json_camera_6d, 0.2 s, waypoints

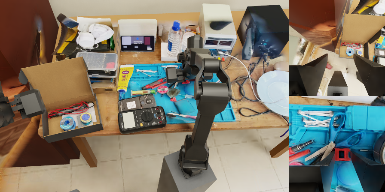R 177 -72 1045, -3 24 97, 100 -8 5, 28. L -346 36 627, -22 -5 97, 93 -31 20, 55. Camera 859, 0 -54 -84
{"right": {"position": [0.177, -0.072, 1.045], "rotation": [-0.086, -0.967, 0.238, 0.996, -0.076, 0.049], "gripper": 0.028}, "left": {"position": [-0.346, 0.036, 0.627], "rotation": [-0.290, -0.950, -0.118, 0.931, -0.309, 0.196], "gripper": 0.055}}

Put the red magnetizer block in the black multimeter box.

{"right": {"position": [0.177, -0.071, 1.045], "rotation": [-0.087, -0.965, 0.247, 0.996, -0.076, 0.051], "gripper": 0.000}, "left": {"position": [-0.346, 0.036, 0.627], "rotation": [-0.290, -0.949, -0.119, 0.931, -0.309, 0.196], "gripper": 0.056}}
